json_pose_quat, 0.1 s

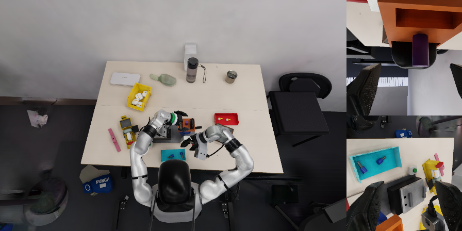R 205 -59 230, -19 65 -74, 14 76 64, 56. L 356 -77 184, 5 -76 -65, 100 6 0, 76. Camera 2 0 1058, 41 0 -91, -4 -100 -2
{"right": {"position": [0.205, -0.059, 0.230], "rotation": [0.113, -0.035, -0.931, -0.346], "gripper": 0.056}, "left": {"position": [0.356, -0.077, 0.184], "rotation": [0.307, 0.622, 0.660, -0.288], "gripper": 0.076}}

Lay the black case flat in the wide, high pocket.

{"left": {"gripper": 0.077}}
